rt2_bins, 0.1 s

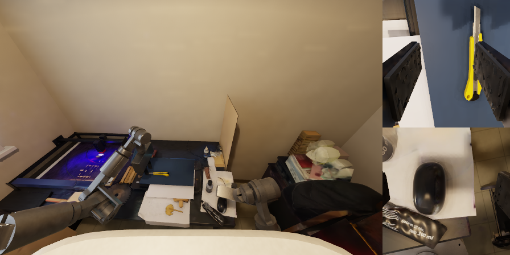R 385 -207 141, 41 -10 -91, -25 -97 0, 81. L 544 277 142, 0 -1 -100, 99 -12 0, 40. Base. Camera 57 0 828, 81 0 -58, 0 -100 0

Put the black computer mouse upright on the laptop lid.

0 123 137 126 127 127 127 35 119 144 131 128 128 128 147 128 128 128
